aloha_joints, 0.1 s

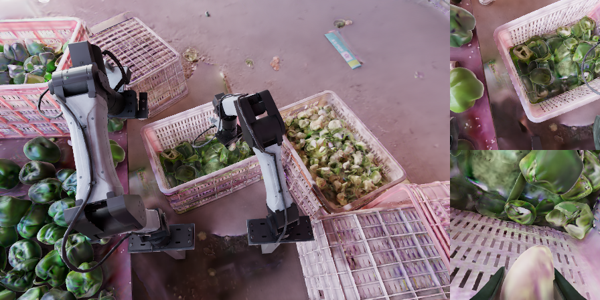R joints 20 130 85 -46 0 -16, 374 -55 304, -3 -1 -100, 59 -81 -1, 31. L joints 12 78 98 -83 6 12, 280 233 665, 47 -1 -88, -3 -100 -1, 98. Camera -180 -18 1202, 51 -1 -86, -6 -100 -2
[0.212, 1.353, 1.718, -1.453, 0.103, 0.209, 1.00, 0.352, 2.273, 1.475, -0.803, -0.004, -0.283, 0.31]

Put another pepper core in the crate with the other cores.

[0.212, 1.353, 1.718, -1.453, 0.103, 0.209, 1.00, 0.170, 2.079, 1.396, -0.958, 0.004, -0.235, 0.26]
